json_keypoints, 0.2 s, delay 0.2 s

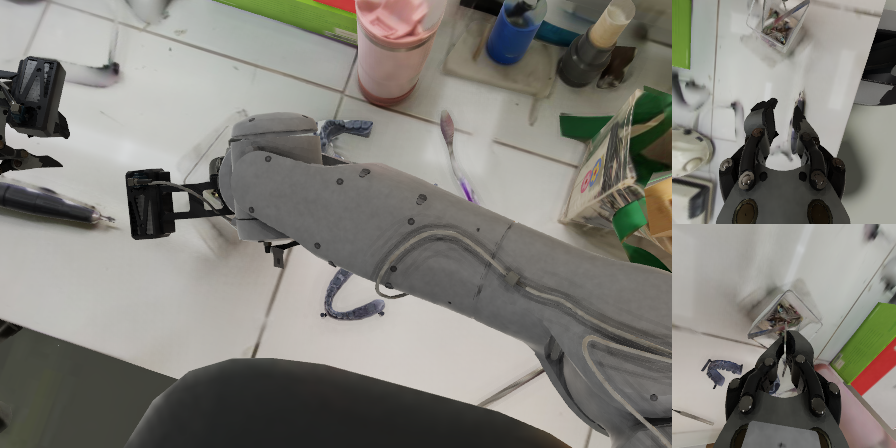R 371 191 95, 13 33 -94, 89 38 26, 2. L 337 377 149, 10 -56 -82, -98 -18 0, 20. Camera 187 16 1004, 18 6 -98, 29 -96 0
{"right": {"points": [355.8, 152.0, 206.8, 361.7, 187.2, 91.8, 381.0, 195.4, 97.3]}, "left": {"points": [324.4, 444.7, 248.0, 317.1, 373.9, 149.4, 356.1, 380.9, 149.4]}}

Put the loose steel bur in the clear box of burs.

{"right": {"points": [364.8, 157.4, 204.6, 372.5, 195.1, 90.5, 390.3, 202.4, 95.9]}, "left": {"points": [324.4, 444.9, 248.1, 316.7, 374.0, 149.5, 356.3, 381.1, 149.5]}}
